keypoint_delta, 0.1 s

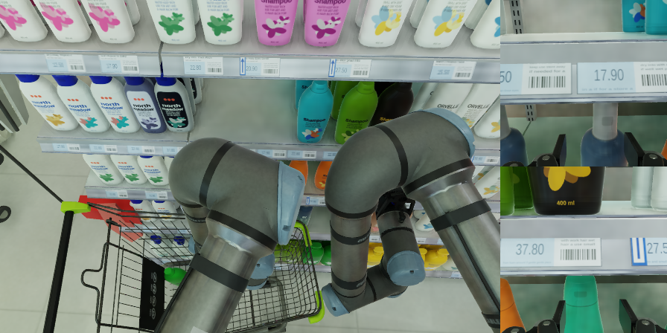R 342 832 494, 6 19 98, 100 0 -6, 53. L 15 837 513, 6 19 98, 100 0 -6, 56. Camera 749, -2 85 52, 100 2 0

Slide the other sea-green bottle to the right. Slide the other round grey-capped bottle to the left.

R491491500500502500500502500 L511491498500503500500503500
